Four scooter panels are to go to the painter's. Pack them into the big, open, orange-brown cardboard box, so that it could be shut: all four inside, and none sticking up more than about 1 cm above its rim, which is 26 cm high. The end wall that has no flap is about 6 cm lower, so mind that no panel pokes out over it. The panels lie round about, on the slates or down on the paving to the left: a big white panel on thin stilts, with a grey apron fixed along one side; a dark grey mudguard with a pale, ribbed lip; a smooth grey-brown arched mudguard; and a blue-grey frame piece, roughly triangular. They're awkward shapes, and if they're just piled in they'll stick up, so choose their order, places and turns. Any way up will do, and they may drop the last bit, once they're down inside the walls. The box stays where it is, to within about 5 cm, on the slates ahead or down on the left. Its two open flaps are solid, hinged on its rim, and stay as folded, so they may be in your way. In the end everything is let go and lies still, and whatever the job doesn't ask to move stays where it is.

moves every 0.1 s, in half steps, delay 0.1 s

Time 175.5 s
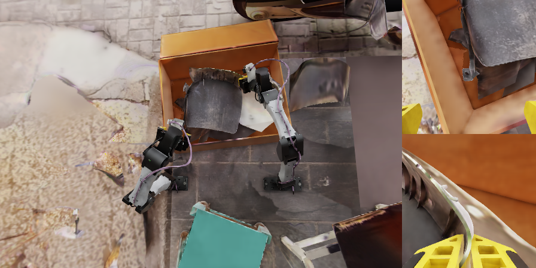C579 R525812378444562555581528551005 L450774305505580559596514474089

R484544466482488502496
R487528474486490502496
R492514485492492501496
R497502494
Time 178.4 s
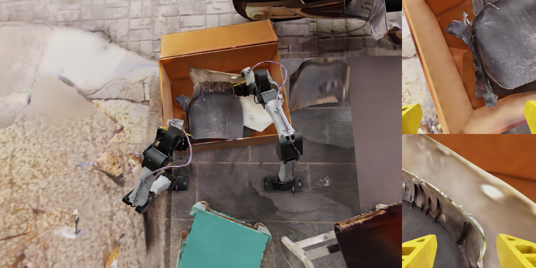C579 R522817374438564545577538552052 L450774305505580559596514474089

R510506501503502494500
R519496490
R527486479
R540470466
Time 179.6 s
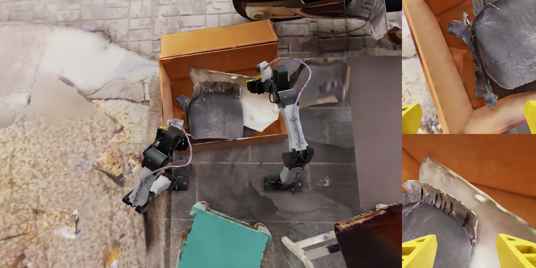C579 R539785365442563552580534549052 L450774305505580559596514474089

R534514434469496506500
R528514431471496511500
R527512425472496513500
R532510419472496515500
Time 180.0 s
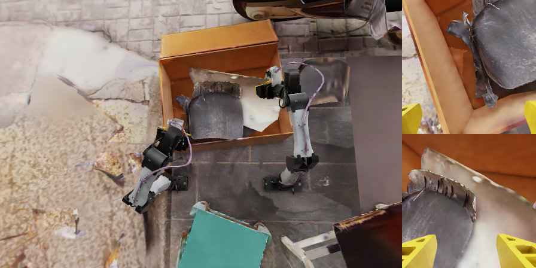C579 R547784356442567546581541543052 L450774305505580559596514474089

R526502433476498513500
R515502439480496514500
R506508446480494514500
R504514448478494514500
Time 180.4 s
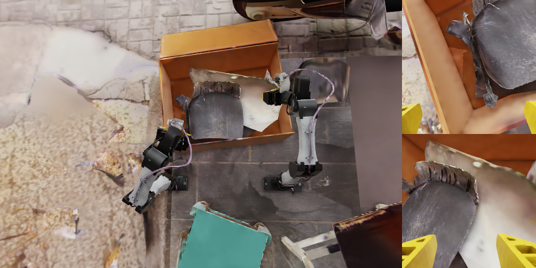C579 R553781347440567544580547538052 L450774305505580559596514474089

R505512456480496512500
R500510462482496512500
R496510465485496510500
R496510469485496510500
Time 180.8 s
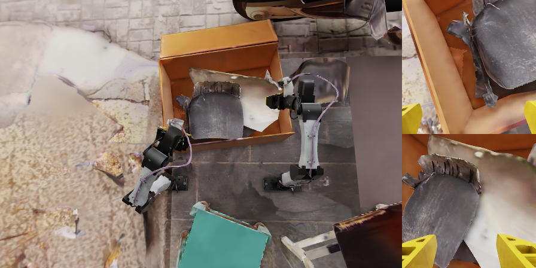C579 R556780343439567542579550535052 L450774305505580559596514474089

R497512473485496510500
R497512473487496511500
R497512473487496511500
R494512479487494509500
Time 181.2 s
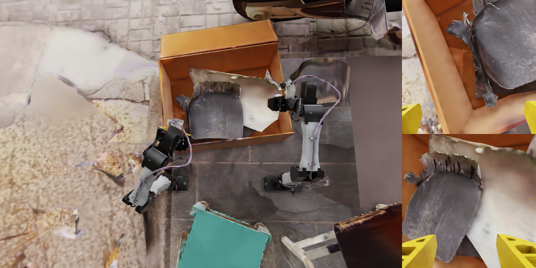C579 R557780340438567542579552533052 L450774305505580559596514474089

R490510485489494509500
R489512491489494509500
R489510493491494507500
R489510493491494507500
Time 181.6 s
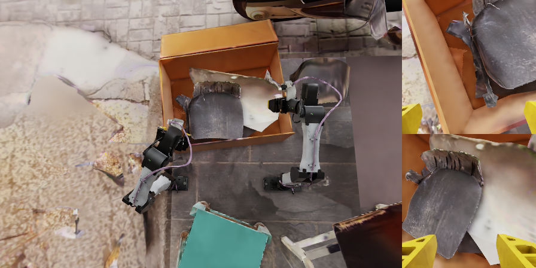C579 R558780339438567541578553533052 L450774305505580559596514474089

R489510495491494507500
R490510497493496507500
R494510499493496505500
R496510502496498504500
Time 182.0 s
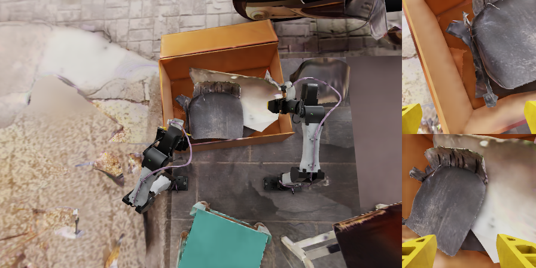C579 R556779337435566538576555533052 L450774305505580559596514474089

R500512504
R502510504
R502508504
R502506502
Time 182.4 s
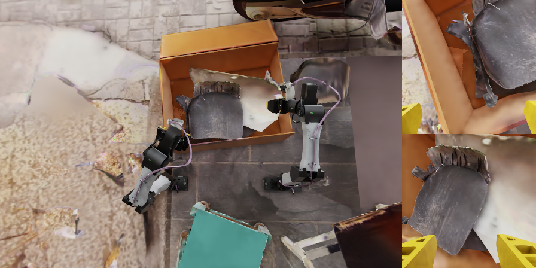C579 R556780338434566537575557533052 L450774305505580559596514474089

R502504502
hold
hold
hold
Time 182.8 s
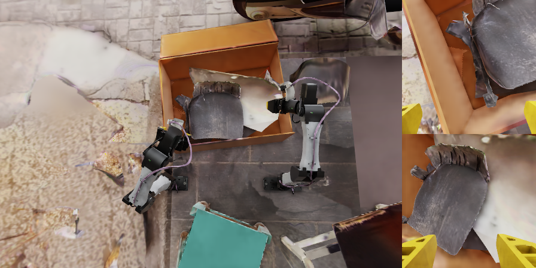C579 R556781338434566536575557532052 L450774305505580559596514474089

hold
R513506510504508502500
R528510517505518507500
R547516526509530513500
R559504529516540518500
R565496532523544523500
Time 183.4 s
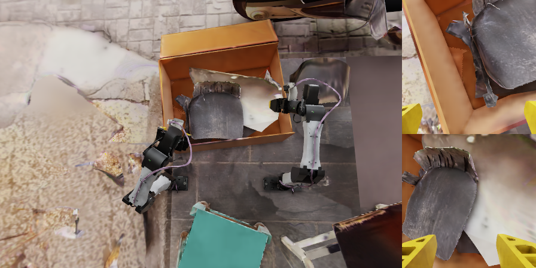C579 R563790340437565542577561521052 L450774305505580559596514474089

R566492536527546523500
R570494538529546526508
R570496538529544526508
R549480532526532517500
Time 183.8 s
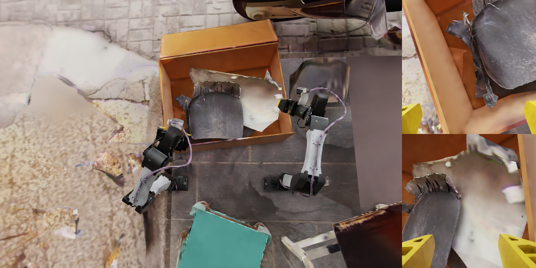C579 R575798343443555561573569505059 L450774305505580559596514474089

R549478530528532517507
R555480527530534518507
R545482515526528515500
R557484515524532515508
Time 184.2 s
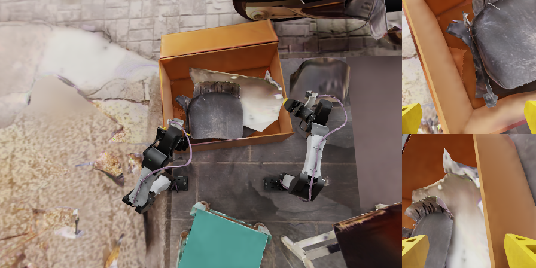C579 R584803345450547573566575497066 L450774305505580559596514474089

R561484515528534515508
R547480510525528513505
R555484509524532515500
R561484511528534515500
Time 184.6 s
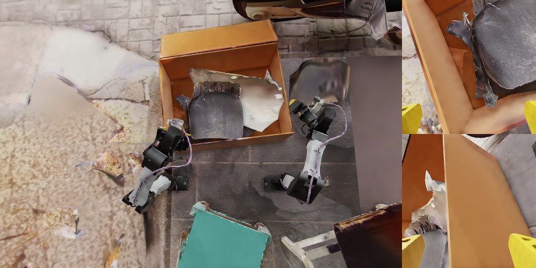C579 R591808345458539582559580491074 L450774305505580559596514474089

R554484506525530511500
R562490505523534511500
R565490510525536511500
R561494509523534511500
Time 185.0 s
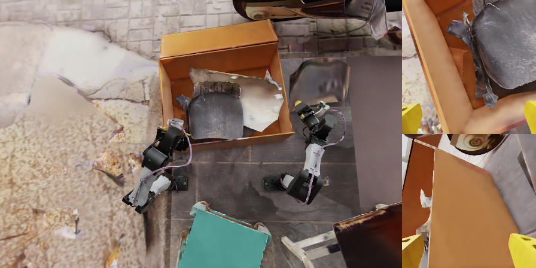C579 R599813344468531589550586488074 L450774305505580559596514474089

R570506506519538512500
R574510507521540512500
R568508504519538510500
R571514498519540512500
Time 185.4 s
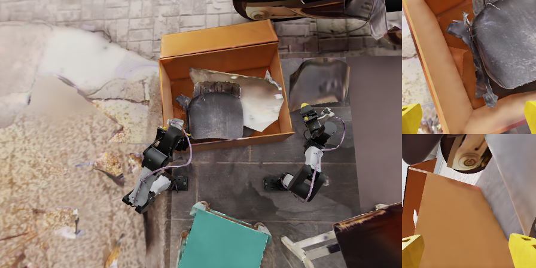C579 R608821343481527594540590483074 L450774305505580559596514474089

R575510497521542512500
R569502496521538511500
R565500494521538511500
R559490495523536507500
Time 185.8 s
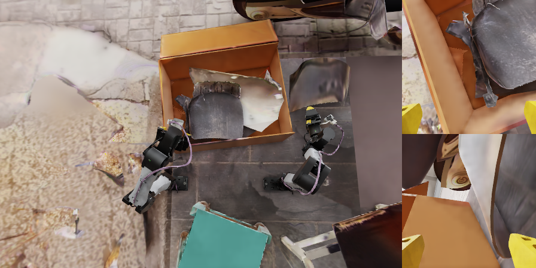C579 R615829341494523597529593479074 L450774305505580559596514474089

R555490492523534507500
R551488494520530504500
R546482501520526502500
R541478509518524500500
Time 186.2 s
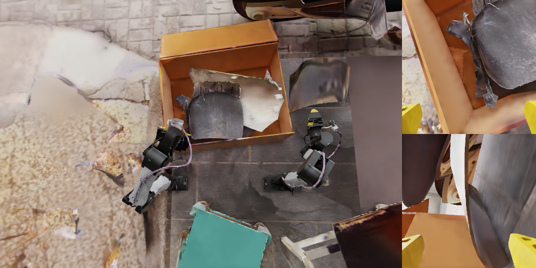C579 R621833339504519598521596480074 L450774305505580559596514474089

R537480510516520502500
R533482510514520502500
R531480512514518502500
R531482512514518500500
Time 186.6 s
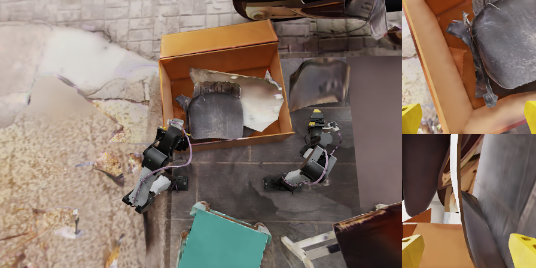C579 R624834340510517598518597481074 L450774305505580559596514474089

R531482512514516500500
R529476511512514497500
R523470511512512497500
R521466512513510495500
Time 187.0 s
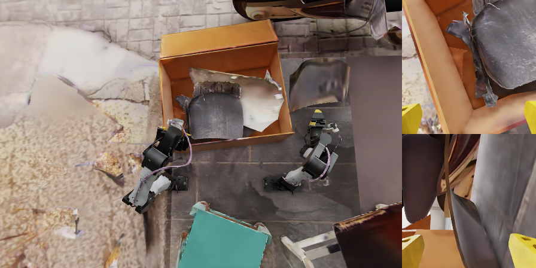C579 R625836340513517598515597481074 L450774305505580559596514474089

R519468512513510495500
R519468510511508495500
R517470510511508495500
R515476508508506497500
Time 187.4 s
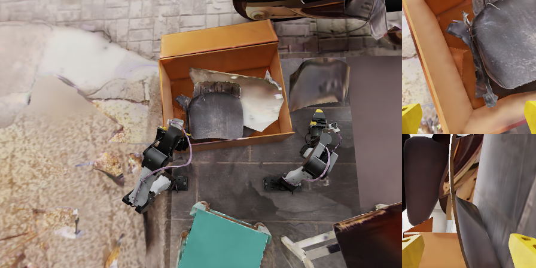C579 R627834341516514598515597483074 L450774305505580559596514474089

R509484505506504497500
R504492502
hold
hold
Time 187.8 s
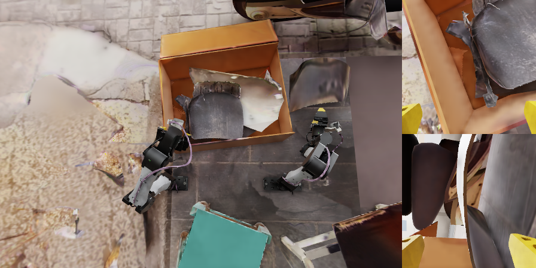C579 R628832341518511598517598486074 L450774305505580559596514474089

R498504500
R498504500
R498504500
R498502500
R498502500
hold
R498498518
R498496536498500498500
R502500555
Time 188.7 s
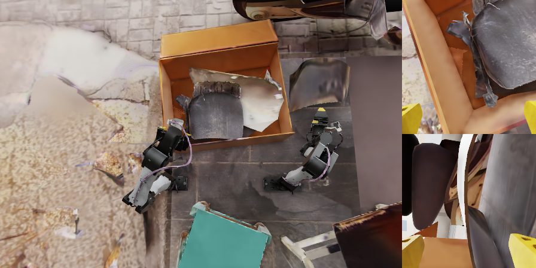C579 R628831343517510598518598487074 L450774305505580559596514474089

R507508557
R513518546494504503500
R514520538494504503500
R510518531494504503500
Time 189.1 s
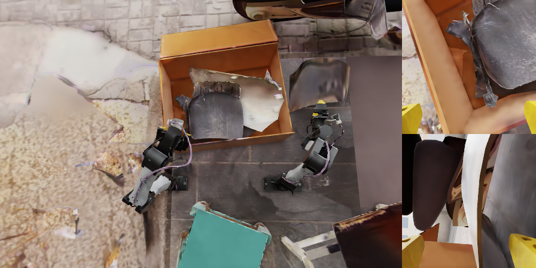C579 R629831352517509598519597488074 L450774305505580559596514474089

R507516527494504503500
R505514523494502503500
R506514519496502502500
R508516519
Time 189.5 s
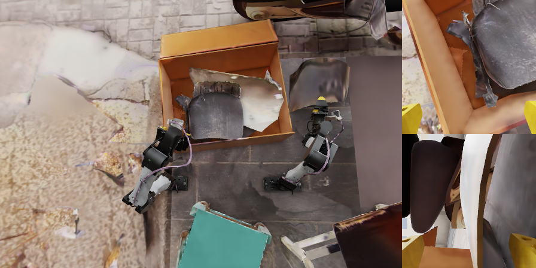C579 R630831357517509598519597487074 L450774305505580559596514474089

R506516517496502504500
R504512519
R502508514
R501510508
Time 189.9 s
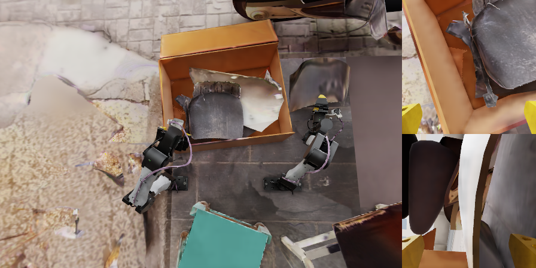C579 R630832359517509598519597487074 L450774305505580559596514474089

R502512502496502504500
R502512500496502504500
R502512500496502502500
R502512500496502502500
R502510502
R500506502
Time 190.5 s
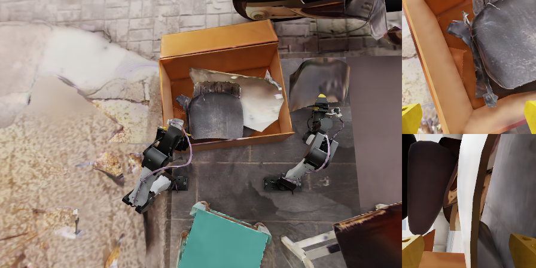C579 R631833359518511598518597486074 L450774305505580559596514474089

hold
hold
hold
hold
R500498500500500500460
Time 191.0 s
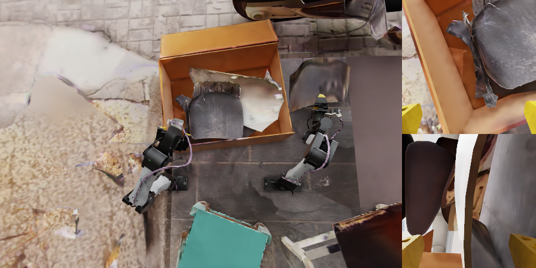C579 R631833360518512598518597485074 L450774305505580559596514474089

R500498500500500500460
R500498500500500500460
R500498500500500500465
R500498500500500500475
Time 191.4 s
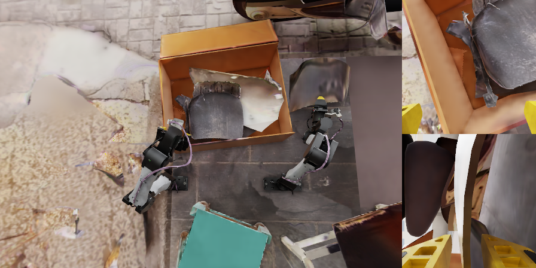C579 R630833360517510598519597486010 L450774305505580559596514474089

R500504498498500502491
R501518492493502505493
R501518492493502505493
R499518492493502505494
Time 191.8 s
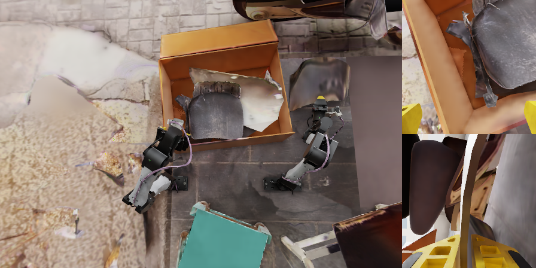C579 R630831361517508598520597488007 L450774305505580559596514474089

R501496492493502505494
R499476494493502505494
R499440494493500505494
R498410496
R500376498
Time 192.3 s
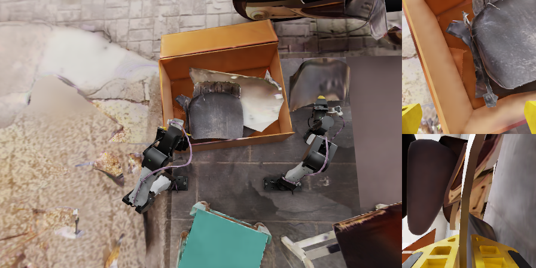C579 R630827359517515597518597482007 L450774305505580559596514474089

R504346504506500501494
R507366509512502497494
R507390511517500492494
R507406511524500487494
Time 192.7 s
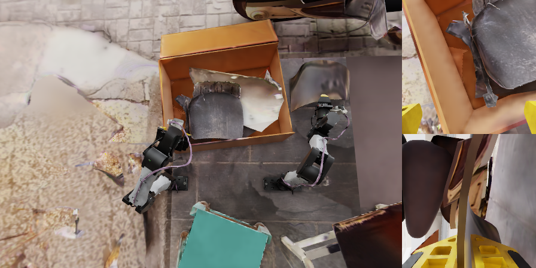C579 R629819359517524596512596474007 L450774305505580559596514474089

R507410513526500485494
R505410513526498485494
R505410513526498485494
R505412511526500485494
